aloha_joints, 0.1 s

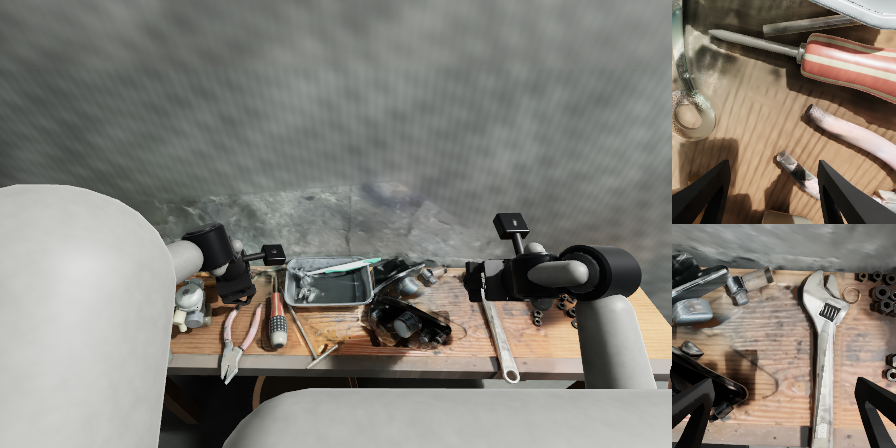R joints 25 18 11 -149 37 89 19, 418 -222 155, 53 3 -85, 3 -100 -1, 89. L joints -20 53 -42 -102 -15 46 -52, 471 272 47, 8 -4 -100, -93 -36 -6, 55. Torso joints 562. Base. Camera 64 60 671, 70 1 -71, 0 -100 -1
[-0.354, 0.922, -0.729, -1.786, -0.261, 0.806, -0.915, 0.61, 0.429, 0.319, 0.194, -2.605, 0.641, 1.555, 0.334, 0.99, 0.562, 0.000, 0.000, 0.000]

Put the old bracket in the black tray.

[-0.413, 0.884, -0.763, -1.675, -0.355, 0.650, -1.013, 0.62, 0.429, 0.319, 0.194, -2.605, 0.641, 1.555, 0.334, 0.99, 0.562, 0.000, 0.000, 0.000]
